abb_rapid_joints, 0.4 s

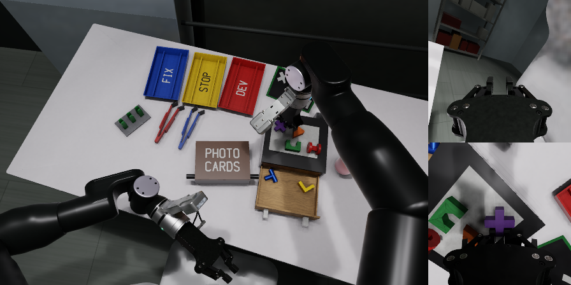R joints 92 5 -117 -36 16 -23 69, 560 -123 79, -1 -1 -100, 67 74 -1, 10. L joints -20 53 60 -115 -52 14 -59, 131 -48 167, -44 -90 -1, -80 39 46, 20. Camera 151 -11 855, 36 9 -93, 24 -97 0
T_ROB_R: MoveAbsJ [91.6,5.0,-117.4,-36.0,16.0,-23.2,68.6], vmax, fine, tool0;
T_ROB_R: g_MoveTo 10.4;
T_ROB_L: MoveAbsJ [-19.9,53.5,60.3,-115.1,-52.4,14.4,-59.1], vmax, fine, tool0;
T_ROB_L: g_MoveTo 19.7;

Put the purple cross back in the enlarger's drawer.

T_ROB_R: MoveAbsJ [102.2,20.1,-117.3,-69.5,15.9,-7.1,66.9], vmax, fine, tool0;
T_ROB_R: g_MoveTo 0.0;
T_ROB_L: g_MoveTo 19.8;
